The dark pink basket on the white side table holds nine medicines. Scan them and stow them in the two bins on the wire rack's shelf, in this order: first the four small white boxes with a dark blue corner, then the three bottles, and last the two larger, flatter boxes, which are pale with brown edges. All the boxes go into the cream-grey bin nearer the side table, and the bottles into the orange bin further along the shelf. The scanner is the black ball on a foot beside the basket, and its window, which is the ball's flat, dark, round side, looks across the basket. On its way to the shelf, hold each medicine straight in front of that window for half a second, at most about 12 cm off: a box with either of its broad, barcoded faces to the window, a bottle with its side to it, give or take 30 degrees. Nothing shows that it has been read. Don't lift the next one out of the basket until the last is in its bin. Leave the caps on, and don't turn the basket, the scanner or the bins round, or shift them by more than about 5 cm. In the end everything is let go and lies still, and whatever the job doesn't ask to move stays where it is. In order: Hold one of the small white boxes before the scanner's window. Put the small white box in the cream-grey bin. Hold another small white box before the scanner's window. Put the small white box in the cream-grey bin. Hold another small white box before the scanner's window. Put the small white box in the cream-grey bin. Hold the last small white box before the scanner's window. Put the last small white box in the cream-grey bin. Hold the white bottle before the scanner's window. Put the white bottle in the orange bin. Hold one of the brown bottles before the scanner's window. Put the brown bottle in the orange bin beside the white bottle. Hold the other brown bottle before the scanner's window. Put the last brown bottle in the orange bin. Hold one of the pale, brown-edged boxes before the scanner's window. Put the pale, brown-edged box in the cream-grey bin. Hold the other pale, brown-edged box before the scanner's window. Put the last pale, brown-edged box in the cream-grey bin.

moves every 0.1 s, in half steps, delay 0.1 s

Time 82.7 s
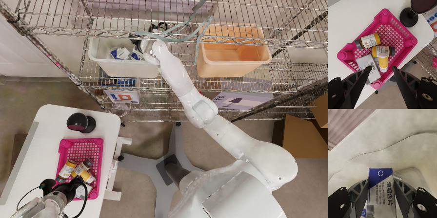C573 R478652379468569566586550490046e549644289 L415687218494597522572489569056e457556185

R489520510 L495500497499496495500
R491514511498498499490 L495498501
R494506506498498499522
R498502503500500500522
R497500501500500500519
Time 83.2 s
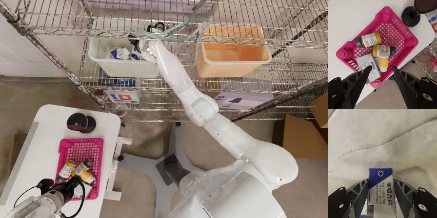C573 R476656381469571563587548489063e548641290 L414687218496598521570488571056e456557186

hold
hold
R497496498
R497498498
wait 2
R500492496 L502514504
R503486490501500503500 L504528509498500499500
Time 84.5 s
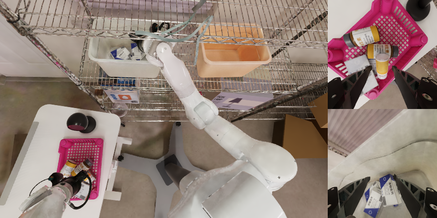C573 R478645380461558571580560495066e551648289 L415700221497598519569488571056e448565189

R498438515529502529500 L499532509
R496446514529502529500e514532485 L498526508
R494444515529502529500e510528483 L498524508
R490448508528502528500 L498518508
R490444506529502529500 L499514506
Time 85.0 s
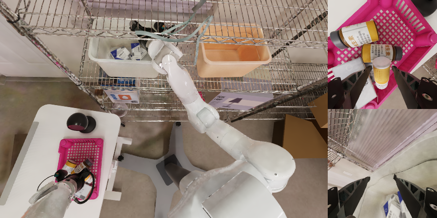C573 R476629383452526584561578512066e555656285 L415707223498598518569488571056e443571191

R482440483530498525500 L498508503500500500460
R476438462529498517500 L498504503500500500460
R471446432520494505500 L498502503500500500460
R467464411510492494500 L501502503500500500465
R477474426504492493500 L502502501500500500465
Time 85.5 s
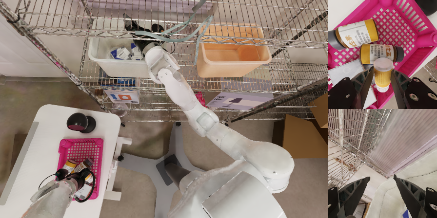C573 R471615374448500585550581530066e556661282 L415709223498598518569488571035e442573192

R484486449501494494500 L502500501500500500465
R495494476
R496498491
hold
hold
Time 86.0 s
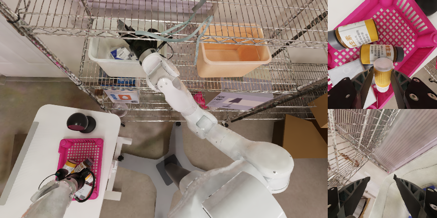C573 R468612366445501584552579533066e555662280 L415709223497598518569488571035e443572191

R496500484499498497500 L502490501
R491498469500498493500 L502480501
R479496437500494488500 L497458505503500502490
R471496415498490485500 L497440510507500504490
R463500401499488486500 L489438531519498511490
R461504400501486487500 L484444546532496517490
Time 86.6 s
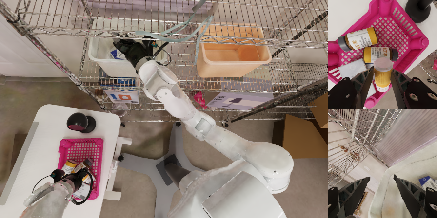C573 R463613352442508581558574534066e553663277 L414700225495597522569487571035e446567189

R452516404507484492500 L483458560540496519490
R444518406511480502500 L481468568542496520490
R438536408515474509500 L474474587542496520490
R438544412520470517500e539546465 L465476602542496520490
R450568412517466515500e554550464 L464482604540498519490
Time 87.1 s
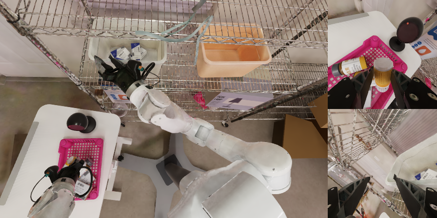C573 R449618328428499569550570552066e555668271 L408691243477581554570475567035e446568179

R460578407512464512500 L466488593535498516490
R480580404507464504500 L475492566523498512490
R487580400504462498500 L482492543515498509490
R497576398501462494500 L491496520509498505490
R502578399499464490500 L496498507
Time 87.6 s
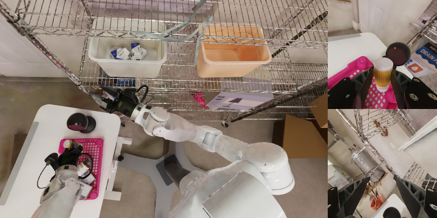C573 R442637303410490542525567570066e570678265 L402688261468564570572468562035e439579177

R504574400498466487500e542516481 L496498502
R501572403496468486500e532514482 L496496502
R501552428497476489500
R501534452498484492500
R500512477499492497500
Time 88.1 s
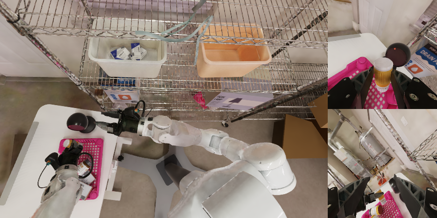C573 R442654281401501517513566574066e579681262 L401688261467563570571468562035e439579177

R501504491
hold
hold
R500504496498498499500 L505494503497506498490
R499508490498496496500 L511490504496510495490
R496518479499492495500 L523474509493520489490
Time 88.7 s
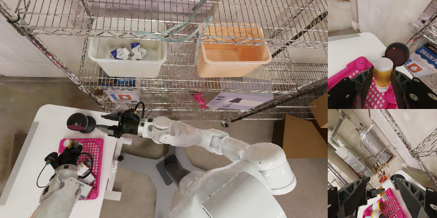C573 R442655279401502514512566574066e579681262 L402688262470564570573468561035e440578178

R494524471499490495500 L535466511487526483490
R485532463499488495500 L539452521486530485490
R476536458498486492500 L547448523485532482490
R467528466500488493500 L551442528483534481490
R460518477499492497500 L552438533483532481490
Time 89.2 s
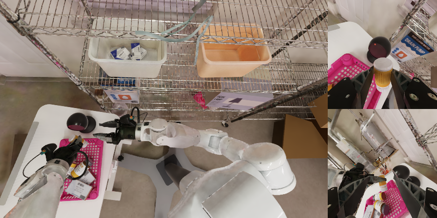C573 R437663270400509503508567574066e576680262 L415677266503577564581461544035e445569181

R460514488 L550442534487528483490
R464512495 L547450530488524486490
R470506499 L533468519492516490490
R473504498499498497500 L520478517494510494490
R477502500 L511494504495504497490
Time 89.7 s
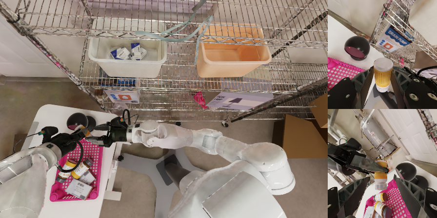C573 R430665268400509501507567574066e570679262 L424666272522581555583455533035e449564187

R477500500 L505498503
R483502501500500500494
R490500501502500501494
R495500501500500500460e495502492
R496498500500500500460e494502490
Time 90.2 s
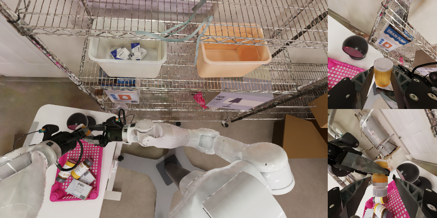C573 R425666268400510500507567574055e566678262 L425665273523581553583455532035e449564189

R497500501500502500460
R499502502500502500465
R501502503500500500465
R501502503500500500466
hold
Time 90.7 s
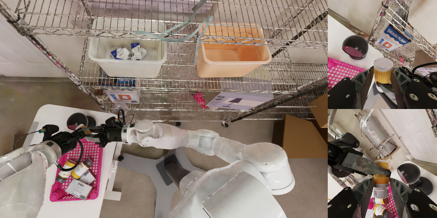C573 R425665267400510500507567574035e565678261 L425665272523581553583455532035e449564189

L500500500501500498525
L500498500501500498525
L497492494500500500521
L493486489
L485472475500504504500
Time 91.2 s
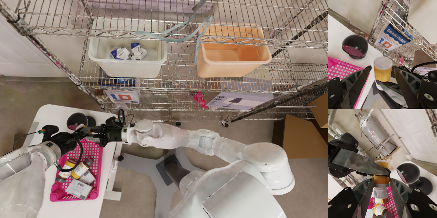C573 R425666268400510500507567574035e566678261 L425665272523581553583455533059e449564188

L480464460500506504500
R513494501 L467468446497512510500
R526488504497500501490 L457478435495520516500
R550474509490498501490 L456496437495524520500
R570462516484498500490 L457508442495524520500
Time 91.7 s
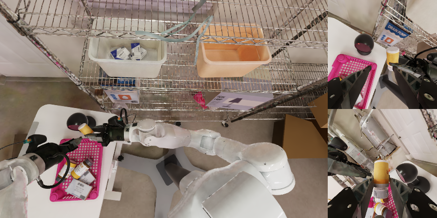C573 R429664268400510500507568573035e569679261 L419659259523585547590463523059e452561182

R589448530478498501490 L462518447493524519500
R602438535473496503490 L460524451493524519500
R609436544470498503490 L464530451493524519500
R609434544470500503490e546512474 L462536450493524519500
R608436545471500502490e543508479 L463538448496526519500
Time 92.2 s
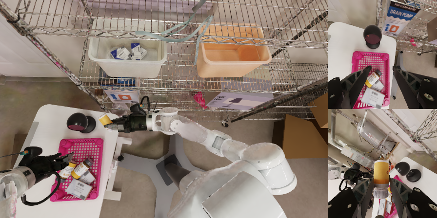C573 R453652277401510495505583555035e583682260 L410665245517591538598481502059e451562180

R609436548473500503490 L460540446496526519500
R610440549476502502490 L456546444496526519500
R609442548477504500490 L454552445495526520500
R609444548479506499490e576478536 L453558446493524519500
R609446551482506499490e588470540 L453558449494524518500
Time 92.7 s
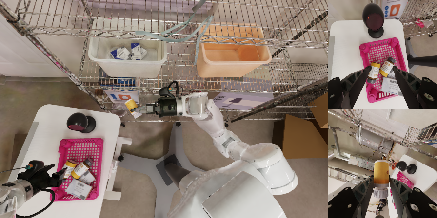C573 R481637289400507494505595532035e596681260 L400677232509595531598498478059e448566180

R611452552486508496490 L457558451494524518500
R611452552490512497490 L458556454494522518500
R612456550499516495490 L466544463495518513500
R612458550502518492490 L472536469496514511500
R613462553510522492490 L479524481498510508500
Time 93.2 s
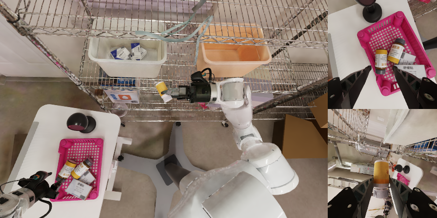C573 R513624303401511504512597521035e618673265 L389690221500597525590511458059e443572181

R614466556516524493490 L488518486497508505500
R612468557521528492490e560472470 L492508493
R612470562527532490490e552476468 L496502500
R603474561533534492490
R597476567535534493490
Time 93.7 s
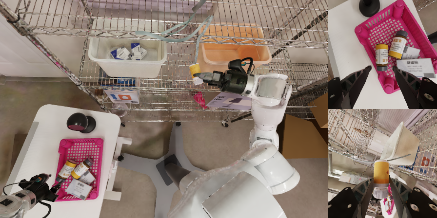C573 R539617318405515529525591534035e630667260 L388693219499597523589512455059e442574182

R588476571532532498490e492516479
R583476579531532502490e482520483
R571480584528530507490
R564476589526528511490
R553476592521524515490e457520518
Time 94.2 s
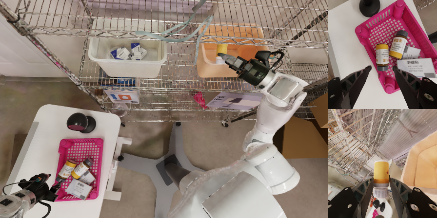C573 R560611338419502558537578550035e624672258 L388693219499597524588512455059e442574182

R547478593517520519490e472508516
R540490598509520519490
R535492602506518522490
R530504599492518521490e509486524
R527518600481518521490e530476520
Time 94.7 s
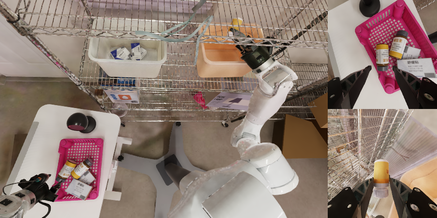C573 R572606363433482572534579551035e614675264 L388693219499597524588512455059e442574182

R516538575470514512490
R511546553463512508490
R506542529462510501490
R501546517462506498490
R499544509463504496490
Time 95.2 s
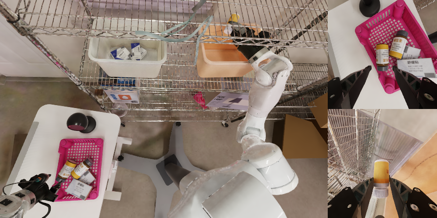C573 R576617379445504583532593517035e619670270 L388693219499597524588512455059e442574182

R500546507461504495490
R499546502462504494490
R498548499460504493490
R498550496460502493490
R498550496462502494490
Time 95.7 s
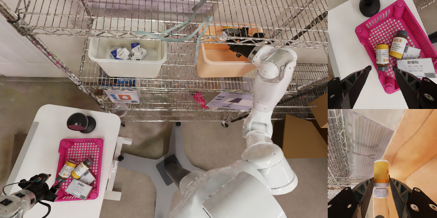C573 R576629379449533579537592485035e624663275 L388693219499597524588512455059e442574182

R496556495460502493490
R494556494460502493490e545442518
R493558496460502493490e552432514
R496568495459502490490
R491566495464500490490
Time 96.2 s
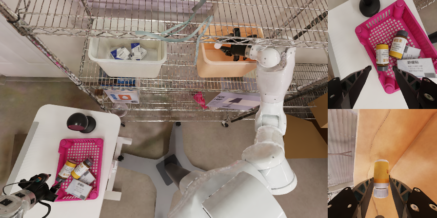C573 R575643378453562563541578454035e631651280 L388693219499597524588512455059e442574182

R489558498470500492490e517452519
R490546501477500496490e521454512
R496538502484502495490
R492532505489500498490
R490530506492500498490
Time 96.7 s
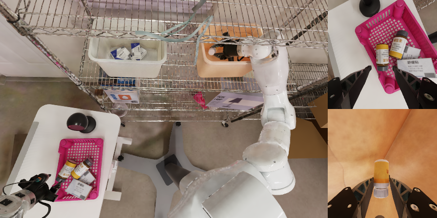C573 R573655378457576549544565438035e633642285 L388693219499597524588512455059e442574182

R490524506e504484505
R490518506e507480504
R498510503498500499524
R497506501497498501524
R498502499499498502520
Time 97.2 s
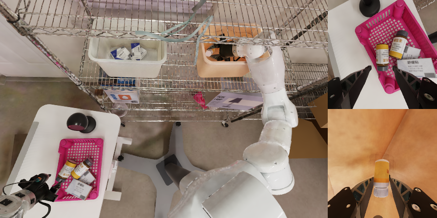C573 R571660379458578546545562436054e633640286 L388693219499597524588512455059e442574182

R498502499
R497502498
hold
R497502498
R497502498
R497502498
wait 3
R502494497 L502512501501498503500
R506488494 L503526502500498507500
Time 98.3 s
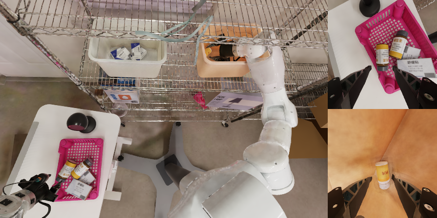C573 R571660379457578546545562436057e633640286 L388693219498597524588513455059e441574182

R511466493508498502500 L507548504500498507500
R514448492515498506500 L507562509501498510500
R510434499524494510500 L507560509500498507500
R501430505531490514500 L507550509
R498436508535490516500 L500538507
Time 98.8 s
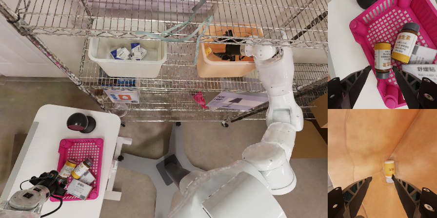C573 R573648378451568554543573447057e637640282 L388705221491596525588520457059e439579184

R497442510535490516500 L495530504
R494448510533490515500 L495526504
R492448509534490513500e478546489 L497524505
R490452508534490513500e477546488 L497518505
R489450507536490514500 L496514502
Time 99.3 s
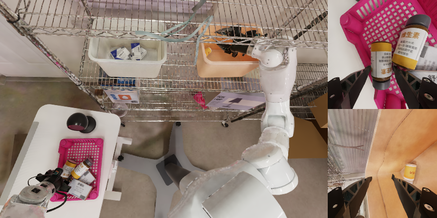C573 R571634381437542565536590477057e635649278 L388712223491596525588519456059e436585186

R491452504537490512500 L497508501499500502460
R488456500535488511500 L498504499499500502460
R489458496534490509500 L500502500500500500460
R490462494533492508500 L500502500500500500460
R491472492525492505500 L501502498500500500460
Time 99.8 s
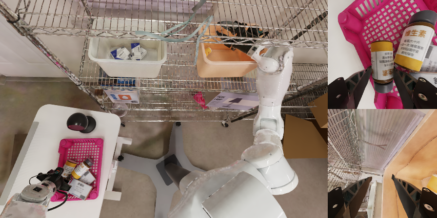C573 R567622381427513567527596511057e631657275 L387713223490596525588520456049e435586187

R494480494515496502500
R501488498507500500500
R501496498
hold
hold
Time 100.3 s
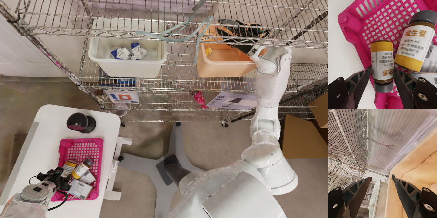C573 R566618380425505566525595521057e629660274 L387713223490596525588520456049e436585187

hold
R499492495507498500500 L501492498
R494486490513496501500 L501482498
R488476470524494498500 L501456505498504499490
R482470452533492496500 L503438511498508499490
R477468426534490490500e521510461 L504438521499524497490
R473474408531492483500e536502451 L508450526498536496490
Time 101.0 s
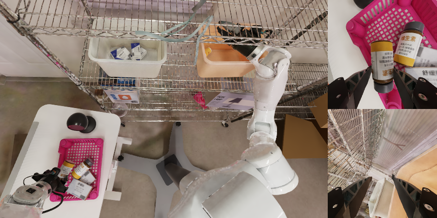C573 R563613372422494562526588540057e627663271 L388705224493597524585518451049e438581187

R467482399524494479500 L503460530496542495490
R462488396516494481500 L505466538497544494490
R456494397507492483500 L507472544496546495490
R452498397502488485500e539480462 L511474548496546495490
R440502402492484490500e545468475 L523470579496546495490
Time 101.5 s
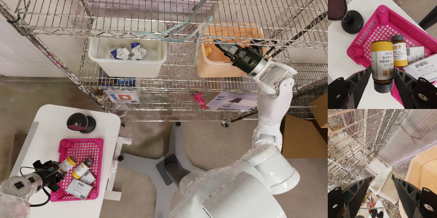C573 R554610347417498556535577554057e633664261 L392697232508598520561511422049e439579193

R429506407486482492500 L532470603496546495490
R415508415478478498525 L534472608499544495490
R405508421469472505525 L529478592498538496490
R400512429464472509515 L518484564497526498490
R399514438463472511500 L510488546498518499490
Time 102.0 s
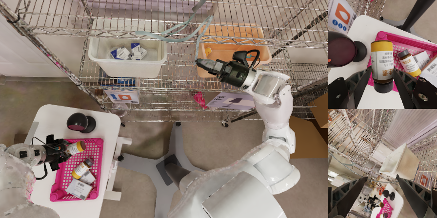C573 R534611325408507538524586544080e641655263 L400691254519597512529506404049e441582207

R395518442463474511500 L503494518500508500490
R395522450463478511500 L501496510
R399526452466480510500 L500498504
R404530457470484508500 L499498502e494502490
R429526467481492505500 L499496502e494502490
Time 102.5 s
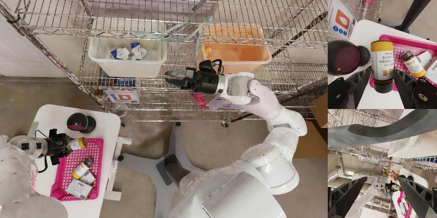C573 R505616310401504515507599515081e639643277 L401690257520597510523505403049e441584211

R448518474486494504500 L501496503
R473508486495498501500e469534509 L500496504
R491502499e487516502 L500496504
L500496504
L500496504
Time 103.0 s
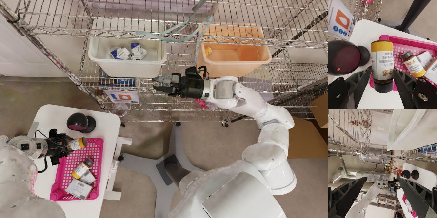C573 R498618306401504512505599510081e633647282 L401690257521597510523505403049e441584209

L500496504
L500496504
L498498503
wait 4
R486506492497498501500 L511486504502494497490
R471510483495498501500 L520474509503488495490
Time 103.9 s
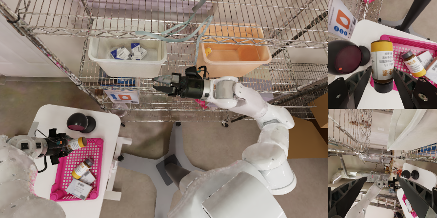C573 R498618306401504512505599510081e631648283 L401690258521597511524506403049e441583209

R440524467490500501500 L537448520508476491490
R419534452488502500500 L551432523513468487490
R408542436489502498500 L557424529514464485490
R406546435495506497500e396562503 L558428527512460484490
R405550432499510495500e391556496 L554430527515460483490
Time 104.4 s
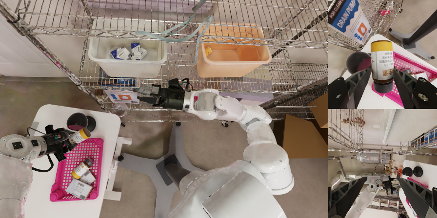C573 R480626297401505516506600503081e614659286 L411675264525593526550510414049e444573200

R407554433499512490500 L549434527515460483490
R409556434502514489500 L542446523511466486490
R409558437504516489500 L537454520512470488490
R407564438506516485500 L523470512507478492490
R406564442509518485500e381516462 L518482506503488495490
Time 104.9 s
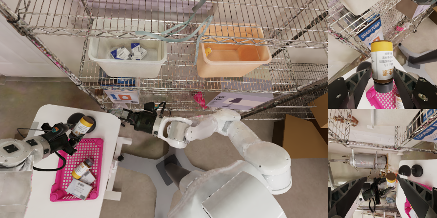C573 R457640282406513530515599504081e586668284 L421660271525586544575511435049e449565189

R401562455508516486500e385512451 L508492502502494497490
R398562465505516487500
R412550492504512489500
R424538506504506493500
R443526522
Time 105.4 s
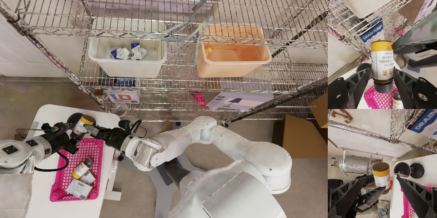C573 R433653274412519543525597508081e560669274 L423658272525585546578510438049e449564187

R454518519e471498478
R469510517498502499492e481500482
R478510513498502499492
R487506506498500499460
R494502503500500500460
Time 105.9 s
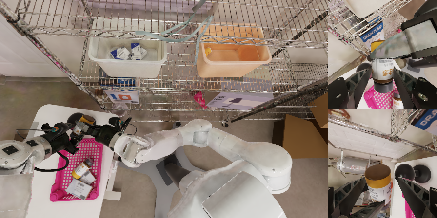C573 R424656277413520545526596508068e554668271 L423658271525585546578510438049e449564187

R497500501500500500460
R499506502498500499460
R499506502498500499460
R499506502498500499460
R500506500
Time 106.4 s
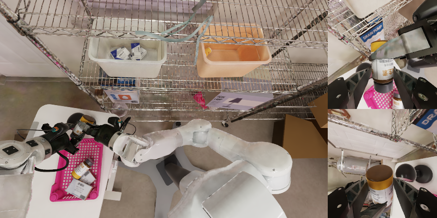C573 R424655278413520544526596508050e553667271 L423658271525585546578510439049e449564187

R500506500
R500506500
R500506500
R500506500
R502506501
R502506501
R500504500 L500500500500500500525
R500504500 L500498500500500500525
L496486491501502503521
R500494500 L491474481501504503500
R513488498 L484470465499516509500
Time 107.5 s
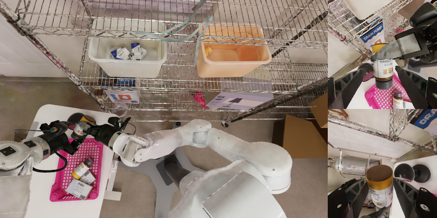C573 R424657278413521544527596507050e554668271 L423656271525585546577511438073e450563186

R525482494 L478470455500526516500
R549468496498494503490 L478482459501532522500
R566462502495488504490 L484498465501534522500
R590452521491486507490 L488510470501534522500
R604444524489482507490e597520525 L491514472501534522500
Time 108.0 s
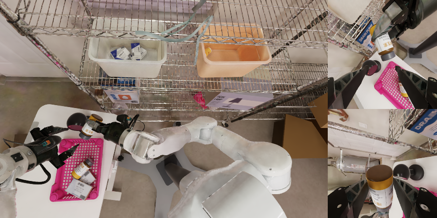C573 R435653279411523539526596505050e563669275 L418651262522589540555523420073e452561181

R611442536489482507490e605516518 L495518474499534521500
R612442538489482507490 L495520476500536519500
R612444546492482505490 L494522478500536519500
R611444547494484506490 L494522478500534519500
R612446550497486505490e599488501 L498524480499536521500
